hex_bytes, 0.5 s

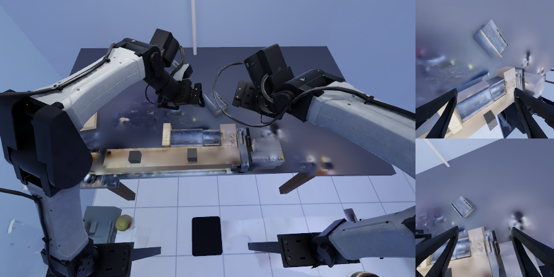R 149 435 371, 1 77 63, 96 17 -22, 91. L -51 489 395, 45 88 15, 88 -42 -22, 97. Camera 612, 2 87 49, 100 -2 0

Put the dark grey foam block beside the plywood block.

80080080080080080011390889D8C080A8ABC6D001
